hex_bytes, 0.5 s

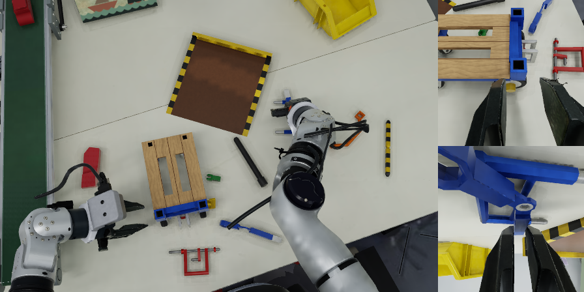R 150 923 417, -12 78 61, -98 0 -20, 9. L -141 849 170, 79 58 22, 27 0 -96, 29. Camera 947, 0 94 34, 100 0 0

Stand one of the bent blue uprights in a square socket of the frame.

6FC7FB6A97FD801806FFF800800800800800800A2C
